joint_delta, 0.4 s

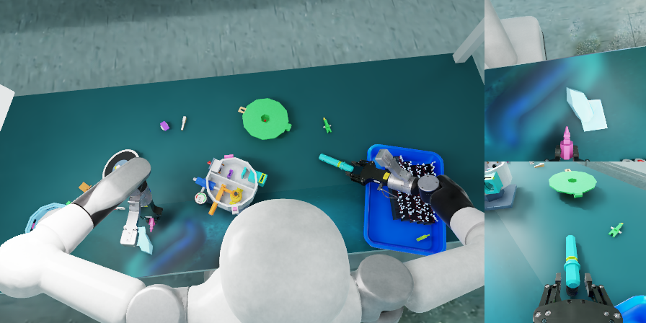R joints 65 77 -115 -74 70 -29 38, 408 -359 51, 52 68 -51, 79 -61 0, 39. L joints -101 64 129 -99 30 -60 -52, 290 341 67, -25 4 -97, 14 99 0, 19. Camera 8 51 1260, 36 -2 -93, -9 -100 -1

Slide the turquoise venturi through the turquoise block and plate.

R495484499507502500490501 L500500500500500500500481
